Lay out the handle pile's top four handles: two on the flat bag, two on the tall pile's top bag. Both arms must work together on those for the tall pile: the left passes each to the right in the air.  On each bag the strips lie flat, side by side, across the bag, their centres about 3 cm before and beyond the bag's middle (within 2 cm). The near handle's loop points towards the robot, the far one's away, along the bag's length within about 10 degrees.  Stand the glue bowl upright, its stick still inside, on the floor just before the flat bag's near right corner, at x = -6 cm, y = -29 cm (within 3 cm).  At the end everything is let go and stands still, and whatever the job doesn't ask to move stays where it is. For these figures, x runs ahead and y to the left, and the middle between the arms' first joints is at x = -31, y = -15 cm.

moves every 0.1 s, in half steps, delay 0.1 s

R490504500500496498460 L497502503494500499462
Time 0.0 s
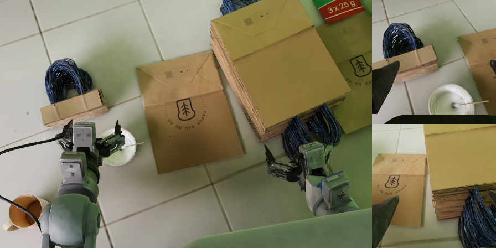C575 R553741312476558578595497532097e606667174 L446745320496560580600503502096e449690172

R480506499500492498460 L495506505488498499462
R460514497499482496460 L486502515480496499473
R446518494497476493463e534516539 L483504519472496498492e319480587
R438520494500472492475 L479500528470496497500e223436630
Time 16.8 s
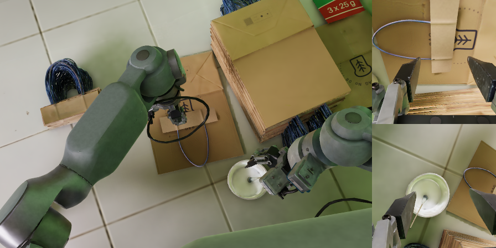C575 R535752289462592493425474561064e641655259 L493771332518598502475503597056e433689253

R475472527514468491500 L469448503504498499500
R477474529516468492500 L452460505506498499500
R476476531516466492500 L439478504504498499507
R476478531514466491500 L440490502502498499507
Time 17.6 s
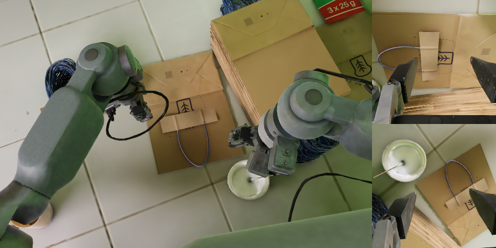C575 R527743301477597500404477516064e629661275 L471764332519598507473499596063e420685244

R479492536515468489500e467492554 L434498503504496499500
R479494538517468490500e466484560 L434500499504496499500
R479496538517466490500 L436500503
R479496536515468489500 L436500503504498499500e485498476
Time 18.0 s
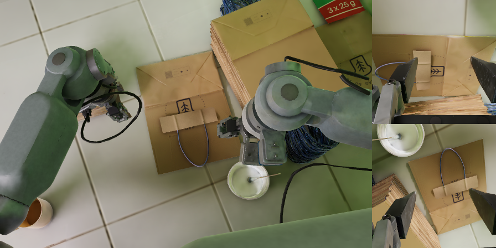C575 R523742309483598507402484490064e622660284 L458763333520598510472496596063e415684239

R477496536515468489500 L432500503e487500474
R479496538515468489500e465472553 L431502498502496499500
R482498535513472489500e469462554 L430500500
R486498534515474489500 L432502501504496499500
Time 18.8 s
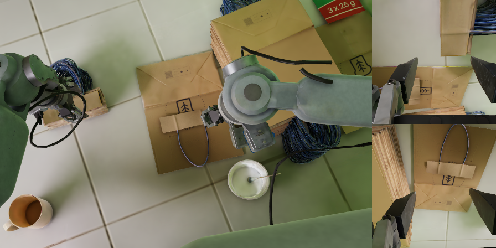C575 R517740320490598519409498458064e613653298 L430763334520597515469491595063e408680232

R500504498 L459504499e506508491
R500504498e499476514 L467510499
Re498470516 L469512501
L461512501
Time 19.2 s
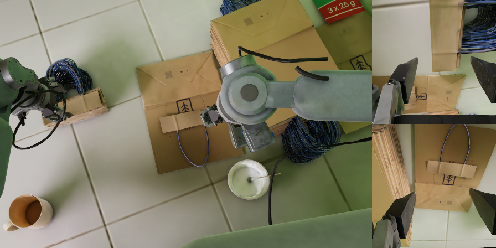C575 R518740320490598519409499458064e612649301 L421765333521596516469491595063e407680231

L472506504
L483512502
Re497472514 L489514504e513512499
Re496468516 L491516502e515514499
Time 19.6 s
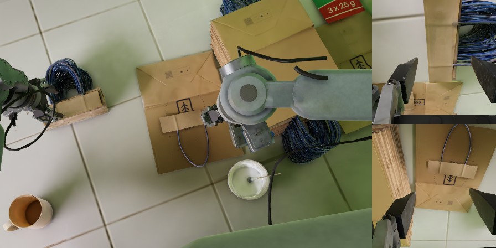C575 R517740320490598518409499458064e611648302 L417766334520597516469491594063e407680232

L496516499
L492516498
L494516501
L494514501
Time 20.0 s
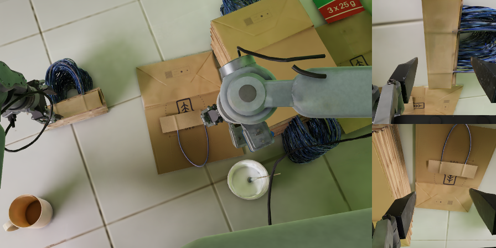C575 R518740320491598519409499458064e611645303 L416769333521596516468491594063e409681232

Re497474512 L496508501
Re497476512 L500504502
L501502504
hold
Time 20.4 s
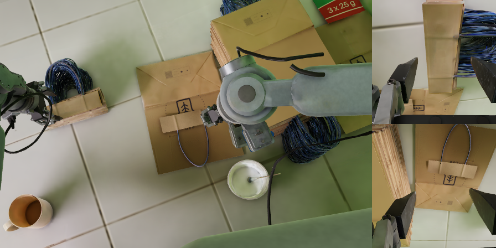C575 R518740320490598519409499458064e610643305 L416770333521596516468491594063e409682232

hold
hold
hold
hold
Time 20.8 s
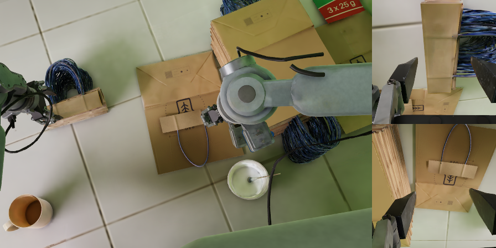C575 R518740320490598519409499458064e610642305 L416771334521596516468491594063e409682233

hold
hold
L504510501
L506520501
L509530498
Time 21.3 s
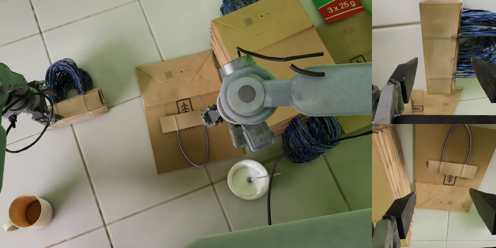C575 R518740320490598519409499458064e610642305 L417772334521596516468491594063e410682233

L505536497
L503528497
L500518498
L498506500
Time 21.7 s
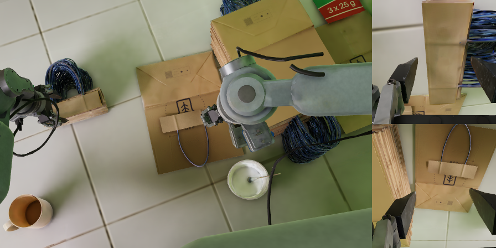C575 R518740320490598519409499458064e610642305 L417778334521596516468491594063e412684234

Le507508496
L500500500502500500471e507506496
L502500499500498498471
L500500500500500500480
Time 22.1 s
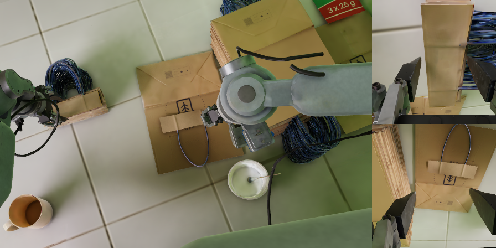C575 R518740320490598519409499458064e610642305 L417778334521596517468491594044e413684234

L498498501500500500491
L498500500500500500491
L499500498500500500491
L500494498
L500486500
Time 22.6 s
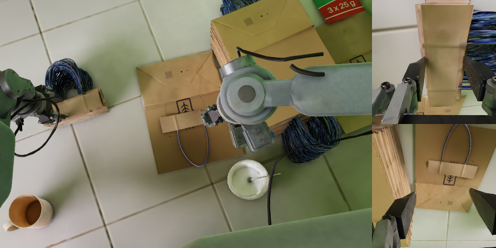C575 R518740320490598519409499458064e610642305 L417778334521596516468491594044e412684234

L500470502
L500458502
L501450504
L503448505
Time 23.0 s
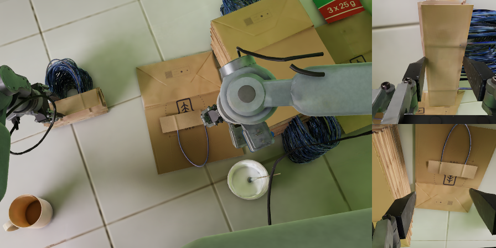C575 R518740320490598519409499458064e610642305 L417771333521597516468491594044e411683232

L503468505
L501488502
hold
hold
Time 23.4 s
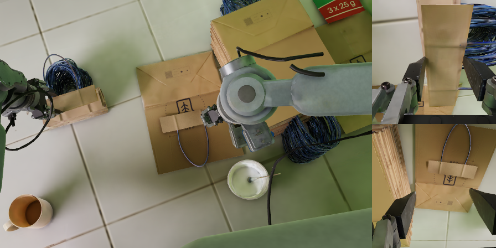C575 R518740320490598519409499458064e610642305 L417767334521596517468491594044e409682232

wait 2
R496500507500494500500 L506492501
R493500513500488500500 L512486503
R489500530502478500500 L526474510
R483502539502468499500 L538466515
R483502547502466499500 L550464522
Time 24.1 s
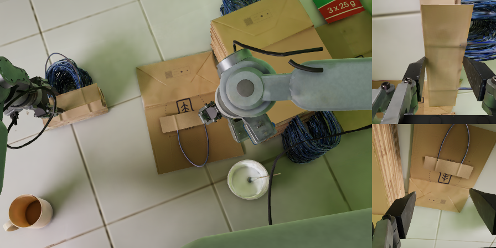C575 R515741324487598517418499443064e609639307 L421762335521596516467491594044e410682233

R480502549502464499500e476458525 L556468525
R484502552502466499500e471448528 L560472526500504500490
R483502554505464497500 L559476528e503492531
R486504552505464497500 L559480530e502490533
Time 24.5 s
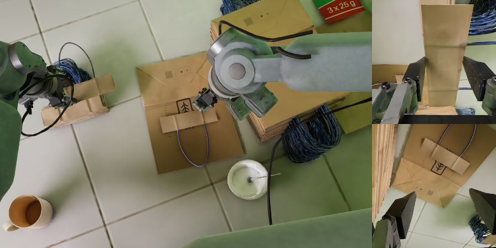C575 R510741334483597514436500423064e603631311 L433757340521596516468492594044e412683237

R483504545502466499500e451426534 L554484531502504500490
R486502552503466497500e443418532 L558486532
R489500557505464495500 L559488530
R489502555503464497500 L557488530500502500490
